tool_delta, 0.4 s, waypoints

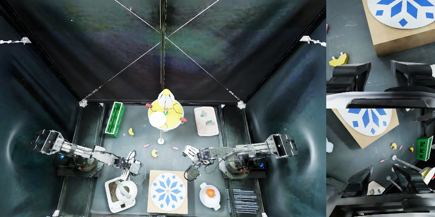R 146 1049 200, -42 91 6, -79 -40 47, 62. L -124 1131 145, 63 76 -14, -29 7 -95, 33. Camera 1250, 1 90 43, 100 -1 0

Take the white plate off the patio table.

R429650474466498484499 L535587427476460532501
